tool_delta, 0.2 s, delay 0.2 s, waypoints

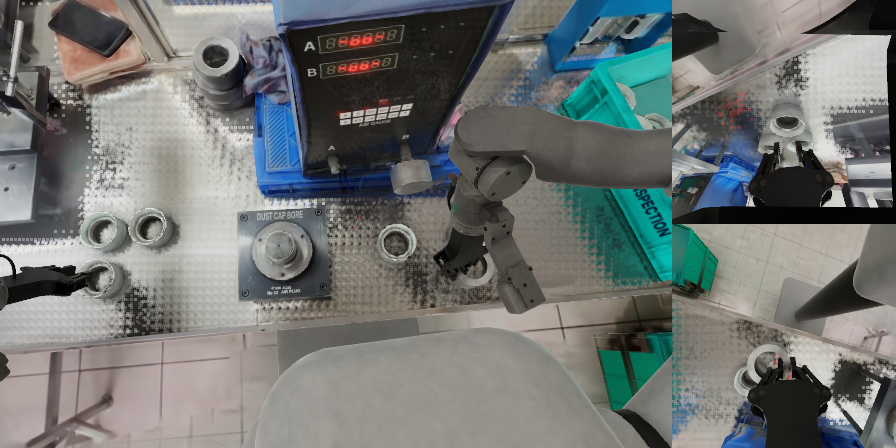R 201 667 105, 9 93 -36, -91 -7 -40, 12. L -436 678 104, 21 92 33, -95 12 27, 28. Camera 756, 0 96 27, 100 0 0

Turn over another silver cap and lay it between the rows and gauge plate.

R488572393459478487488 L447400469549485487501
